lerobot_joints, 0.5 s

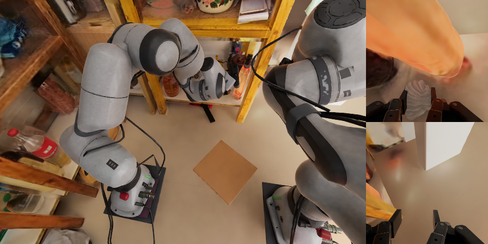R joints -9 -60 32 -163 6 131 43, 364 -270 340, 46 -30 -84, -54 -84 1, 52. L joints -22 43 -17 -114 -30 191 85, 601 -71 30, 43 -38 -82, -90 -15 -40, 37. Camera -122 18 783, 50 16 -85, 17 -98 -9
{"right_j1.pos": -9.1, "right_j2.pos": -60.1, "right_j3.pos": 31.9, "right_j4.pos": -162.9, "right_j5.pos": 5.7, "right_j6.pos": 131.1, "right_j7.pos": 42.6, "right_grip.pos": 58, "left_j1.pos": -21.8, "left_j2.pos": 42.7, "left_j3.pos": -16.8, "left_j4.pos": -113.6, "left_j5.pos": -29.6, "left_j6.pos": 191.3, "left_j7.pos": 85.1, "left_grip.pos": 41}

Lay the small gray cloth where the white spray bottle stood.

{"right_j1.pos": -9.1, "right_j2.pos": -60.1, "right_j3.pos": 31.9, "right_j4.pos": -162.9, "right_j5.pos": 5.7, "right_j6.pos": 131.1, "right_j7.pos": 42.6, "right_grip.pos": 57, "left_j1.pos": -23.0, "left_j2.pos": 42.9, "left_j3.pos": -15.7, "left_j4.pos": -113.0, "left_j5.pos": -29.4, "left_j6.pos": 191.1, "left_j7.pos": 85.3, "left_grip.pos": 7}
